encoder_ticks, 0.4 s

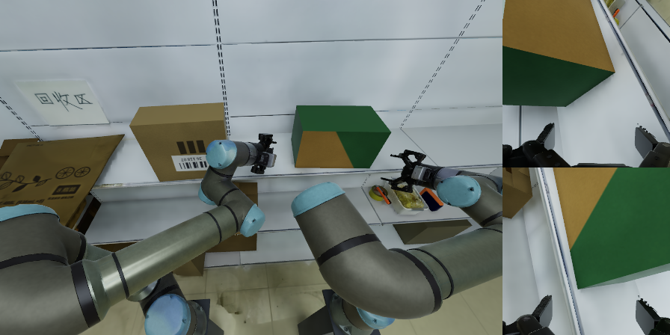R joints 11 -115 120 -80 -32 12, 406 -496 563, 81 30 -50, 58 -29 76, 88. L joints 37 -101 119 -163 -83 -106, 476 -45 599, 59 -57 -58, -54 25 -80, 87. Camera -90 67 1123, 69 -4 -72, -7 -100 -1
2176,735,3417,1136,1682,2181,88,2473,898,3401,190,1107,842,87

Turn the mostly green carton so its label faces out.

2207,782,3378,1112,1702,2185,88,2481,941,3378,148,1113,837,87
